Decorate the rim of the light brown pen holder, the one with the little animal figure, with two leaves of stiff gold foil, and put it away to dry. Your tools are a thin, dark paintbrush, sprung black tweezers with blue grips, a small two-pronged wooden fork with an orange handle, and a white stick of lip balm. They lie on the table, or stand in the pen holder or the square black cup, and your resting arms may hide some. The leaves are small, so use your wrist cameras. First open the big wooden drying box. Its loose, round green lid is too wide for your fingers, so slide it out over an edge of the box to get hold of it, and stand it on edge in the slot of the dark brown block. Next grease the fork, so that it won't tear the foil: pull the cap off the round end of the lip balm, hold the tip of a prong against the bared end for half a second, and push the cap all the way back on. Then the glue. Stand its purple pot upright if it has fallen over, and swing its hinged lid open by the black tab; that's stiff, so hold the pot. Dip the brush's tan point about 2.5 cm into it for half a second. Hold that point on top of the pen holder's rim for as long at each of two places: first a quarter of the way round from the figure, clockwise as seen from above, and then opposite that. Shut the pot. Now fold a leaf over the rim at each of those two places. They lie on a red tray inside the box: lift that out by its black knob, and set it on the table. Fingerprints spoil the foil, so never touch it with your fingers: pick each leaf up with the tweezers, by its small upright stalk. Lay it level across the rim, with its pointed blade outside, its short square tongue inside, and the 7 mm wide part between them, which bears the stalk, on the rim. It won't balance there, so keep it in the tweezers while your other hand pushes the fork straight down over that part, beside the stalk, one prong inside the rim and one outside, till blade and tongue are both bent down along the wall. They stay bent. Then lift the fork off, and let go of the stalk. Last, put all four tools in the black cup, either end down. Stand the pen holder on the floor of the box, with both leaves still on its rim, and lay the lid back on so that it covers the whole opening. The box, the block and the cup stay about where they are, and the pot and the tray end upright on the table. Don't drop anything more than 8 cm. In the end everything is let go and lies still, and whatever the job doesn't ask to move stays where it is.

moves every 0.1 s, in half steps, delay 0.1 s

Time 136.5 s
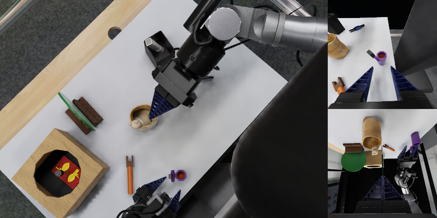C580 R492702281445559441571497430003e594648309 L507739238557554561573500432054e466640163

R486460584510544475500
R482480595511546477500
R483490602511550480500
R482490601511552482500
R485492601509554486500
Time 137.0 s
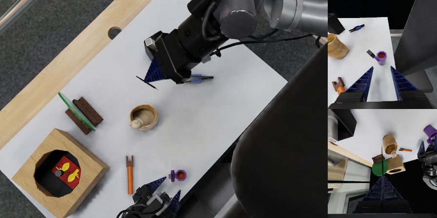C580 R489698305443577473532490406003e598644314 L507739238557554561573500432054e466640163

R482488601509554492500
R485492601509554495500e479526470
R483494600510554499500e471532461
R487516586508556503500
R494540572508558506500
